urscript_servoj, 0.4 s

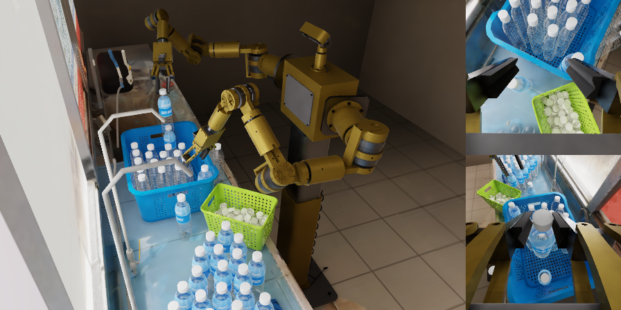R joints -5 48 72 -60 84 111 -40, 563 -243 448, 21 73 -65, 96 -29 -1, 30. L joints -5 74 -39 -74 -78 100 -5, 538 141 317, 23 -46 -86, -90 -43 -1, 72. Camera 782 1238 1110, -28 -77 -56, -94 34 0
servoj([-0.0789, 0.8345, 1.2567, -1.0391, 1.4605, 1.9391, -0.6999]) # right
rq_move(171) # right
servoj([-0.0957, 1.2836, -0.6764, -1.2835, -1.3639, 1.7535, -0.0849]) # left
rq_move(52) # left

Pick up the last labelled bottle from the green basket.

servoj([-0.0963, 0.7118, 1.2700, -0.9616, 1.4021, 1.8859, -0.7612]) # right
rq_move(216) # right
servoj([0.0605, 1.1583, -0.6796, -1.3636, -1.2280, 1.6290, -0.1607]) # left
rq_move(42) # left
